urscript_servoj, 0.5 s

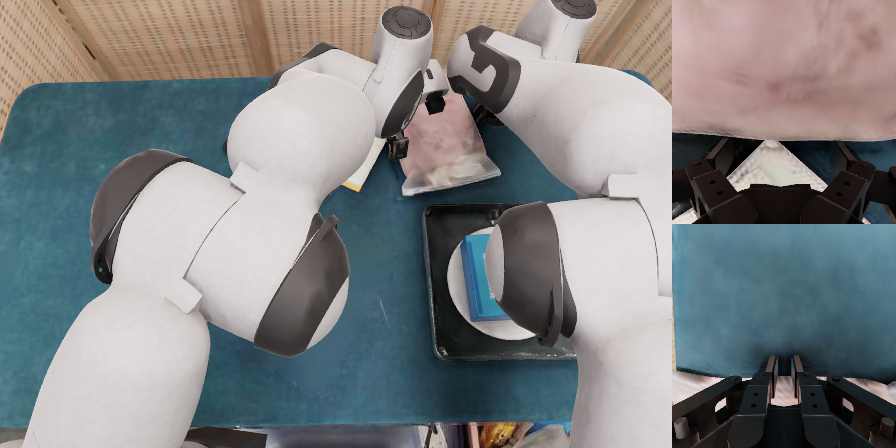R joints 10 53 -11 -80 22 138 16, 749 -207 24, 10 11 -99, -95 -30 -13, 15. L joints -27 52 6 -83 -5 137 3, 676 -18 16, 5 1 -100, -92 -39 -5, 85. Camera 167 6 847, 35 6 -94, 12 -99 -2
servoj([0.1809, 0.9292, -0.1882, -1.4018, 0.3889, 2.4006, 0.2710]) # right
rq_move(211) # right
servoj([-0.4749, 0.9018, 0.1121, -1.4546, -0.0935, 2.3927, 0.0513]) # left
rq_move(1) # left

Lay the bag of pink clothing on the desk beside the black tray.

servoj([0.1708, 0.9454, -0.1752, -1.3863, 0.3989, 2.4013, 0.2525]) # right
servoj([-0.4706, 0.9652, 0.0981, -1.3625, -0.1119, 2.3736, 0.0358]) # left
rq_move(0) # left
